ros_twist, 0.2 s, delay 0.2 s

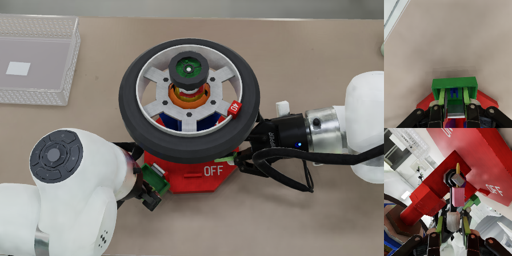R 349 -44 101, -6 97 -24, -67 -22 -71, 28. L 291 99 49, 23 -18 -96, 66 75 2, 24. Camera -13 -8 861, 47 2 -88, 2 -100 -1

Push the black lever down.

right_twist: {linear: {x: 0.000, y: 0.000, z: 0.000}, angular: {x: 0.00, y: 0.00, z: 0.00}}
right_gripper: {position: 0.029}
left_twist: {linear: {x: -0.022, y: 0.041, z: 0.087}, angular: {x: 0.00, y: 0.00, z: 0.00}}
left_gripper: {position: 0.024}
